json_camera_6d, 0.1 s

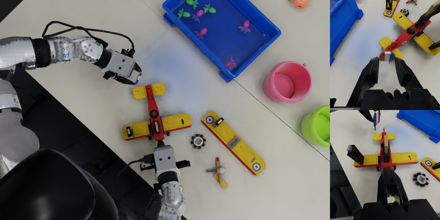R -12 92 822, -19 -72 67, 98 -21 5, 0. L -83 -92 837, 67 34 66, -41 91 -5, 32. Camera 905, 0 -13 -99
{"right": {"position": [-0.012, 0.092, 0.822], "rotation": [-0.106, -0.664, -0.740, 0.977, -0.209, 0.047], "gripper": 0.000}, "left": {"position": [-0.083, -0.092, 0.837], "rotation": [0.622, 0.241, -0.745, -0.414, 0.909, -0.051], "gripper": 0.032}}

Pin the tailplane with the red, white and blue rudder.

{"right": {"position": [-0.012, 0.092, 0.822], "rotation": [-0.106, -0.664, -0.740, 0.977, -0.209, 0.047], "gripper": 0.000}, "left": {"position": [-0.068, -0.091, 0.824], "rotation": [0.564, 0.160, -0.810, -0.368, 0.927, -0.073], "gripper": 0.000}}
